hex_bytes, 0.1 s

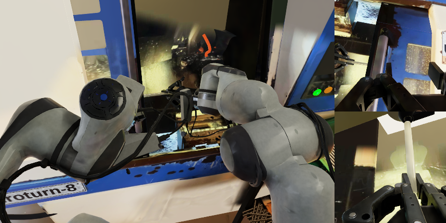R -12 712 818, -81 29 50, -8 -92 40, 13. L -132 526 465, -9 82 57, -94 11 -31, 56. Camera 966, 0 71 70, 100 0 0

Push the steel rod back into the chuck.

800800800800800800FFF7FA807801800800800605
